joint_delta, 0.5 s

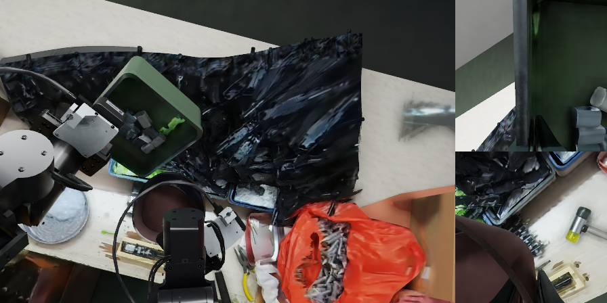R joints 14 91 82 -54 6 54, 377 -152 200, 45 0 -89, -59 -75 -30, 14. L joints -25 108 113 -30 -14 20, 518 29 370, 90 -16 -40, -33 -85 -40, 3. Camera 348 -131 890, 27 -8 -96, 19 -97 13

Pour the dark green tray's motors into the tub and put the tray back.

R568555582474519539494 L499477491504479495497
